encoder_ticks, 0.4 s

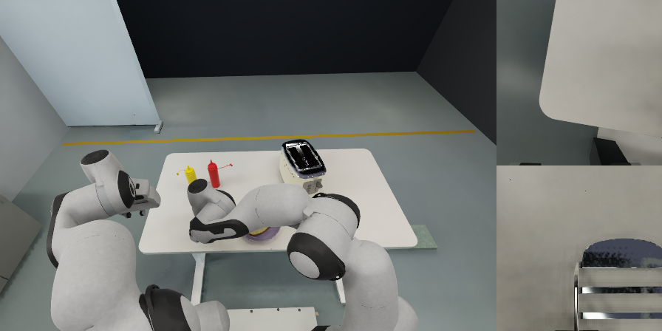R joints 34 28 18 -106 -11 132 40, 403 246 50, 0 -1 -100, 89 -45 0, 2. L joints 20 -26 11 -139 5 113 63, 346 473 251, -1 0 -100, 19 -98 0, 35. Camera -83 61 961, 68 2 -74, 0 -100 -2
2432,2367,2255,839,1919,3553,2504,2,2275,1756,2174,470,2109,3335,2760,35

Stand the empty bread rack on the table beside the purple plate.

2433,2379,2254,854,1916,3553,2505,0,2275,1756,2174,470,2109,3335,2760,36
